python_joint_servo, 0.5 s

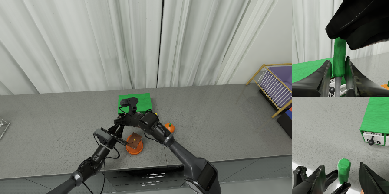R joints 43 99 -110 0 55 33, 357 57 252, 55 54 -64, 38 -84 -39, 41. L joints -32 77 -33 3 -49 -8, 343 72 213, 82 -54 17, -55 -84 0, 14. Camera -50 -27 854, 66 -4 -75, -7 -100 0
right.servo_j([0.752, 1.731, -1.926, -0.002, 0.958, 0.569])
right.gripper.move(0.041)
left.servo_j([-0.556, 1.347, -0.580, 0.051, -0.860, -0.138])
left.gripper.move(0.014)

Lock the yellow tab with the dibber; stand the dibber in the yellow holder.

right.servo_j([0.750, 1.738, -1.923, -0.015, 0.949, 0.576])
right.gripper.move(0.042)
left.gripper.move(0.000)
